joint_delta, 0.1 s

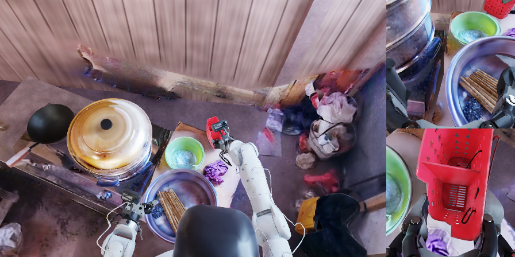R joints -28 -86 52 -37 -59 -15 38, 678 -53 105, 60 43 -68, 56 -83 -4, 60. L joints 128 -78 -93 -136 80 -4 -15, 351 242 208, 95 -16 -28, -17 -99 -3, 120. Camera 65 33 1341, 47 3 -88, 11 -99 2

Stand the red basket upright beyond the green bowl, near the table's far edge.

R507490495536494493477460
